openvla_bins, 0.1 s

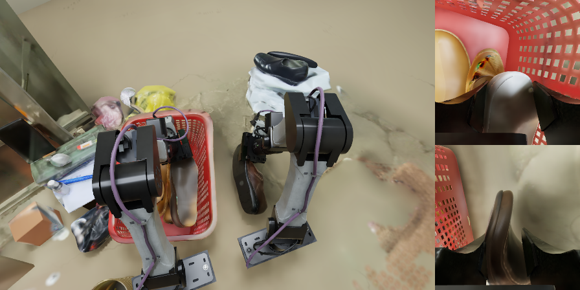R 97 53 867, -46 11 88, 88 17 44, 42. L -134 35 857, 16 -11 98, 94 -28 -19, 65. Camera 895, 0 -48 -88

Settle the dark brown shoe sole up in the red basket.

128 128 128 128 128 128 0 128 129 128 128 128 128 73
